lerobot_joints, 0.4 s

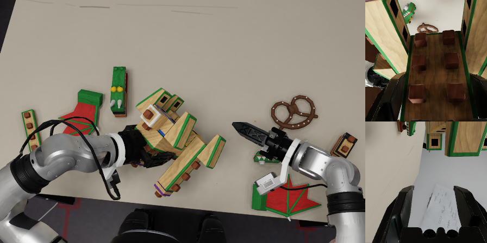R joints -69 -84 62 14 -33 -54 -21, 318 -130 214, 45 86 -24, -16 34 93, 45. L joints -97 76 -60 -17 53 -55 -10, 271 27 215, 34 -71 -61, 77 59 -25, 65. Camera 99 -30 919, 30 3 -95, 9 -100 0
{"right_j1.pos": -68.9, "right_j2.pos": -84.4, "right_j3.pos": 61.5, "right_j4.pos": 14.4, "right_j5.pos": -33.3, "right_j6.pos": -54.2, "right_j7.pos": -21.3, "right_grip.pos": 55, "left_j1.pos": -96.6, "left_j2.pos": 76.1, "left_j3.pos": -60.2, "left_j4.pos": -17.2, "left_j5.pos": 53.0, "left_j6.pos": -55.4, "left_j7.pos": -10.5, "left_grip.pos": 80}

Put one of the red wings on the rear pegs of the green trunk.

{"right_j1.pos": -55.8, "right_j2.pos": -90.5, "right_j3.pos": 63.3, "right_j4.pos": -8.1, "right_j5.pos": -22.0, "right_j6.pos": -20.3, "right_j7.pos": -18.3, "right_grip.pos": 55, "left_j1.pos": -92.3, "left_j2.pos": 81.0, "left_j3.pos": -66.9, "left_j4.pos": -22.9, "left_j5.pos": 27.4, "left_j6.pos": -44.3, "left_j7.pos": -26.7, "left_grip.pos": 30}
